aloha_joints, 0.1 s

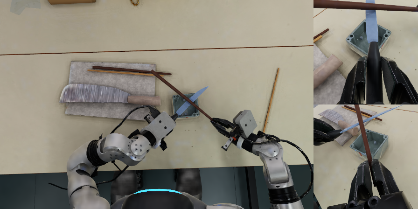R joints 15 -61 -13 -24 44 18 46, 232 -168 93, 54 71 -46, 79 -61 -2, 6. L joints -42 28 -34 -37 -92 70 56, 236 -38 90, 52 -59 -62, -76 -65 -2, 20. Camera 148 4 850, 18 0 -98, -1 -100 0
[-0.740, 0.485, -0.601, -0.652, -1.608, 1.227, 0.977, 0.25, 0.269, -1.060, -0.232, -0.412, 0.768, 0.321, 0.795, 0.07]

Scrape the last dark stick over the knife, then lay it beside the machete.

[-0.740, 0.485, -0.601, -0.652, -1.608, 1.227, 0.976, 0.00, 0.349, -1.063, -0.285, -0.390, 0.747, 0.268, 0.842, 0.03]
